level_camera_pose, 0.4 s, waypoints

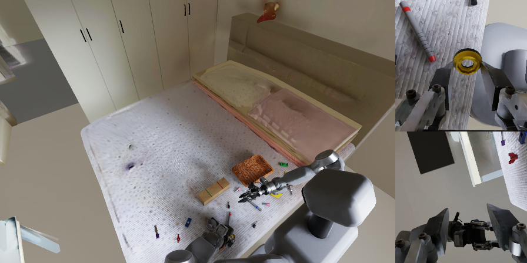R 272 1257 594, -93 -2 -37, 5 98 -17, 47. L 204 1328 388, 50 80 33, 71 -16 -68, 31. Camera 1495, 0 73 69, 100 0 0
R568814398407498463505598483047 L551832347550580533571484432031

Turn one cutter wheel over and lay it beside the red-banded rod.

R568815390408499460512595471048 L553822365557561554576483438012
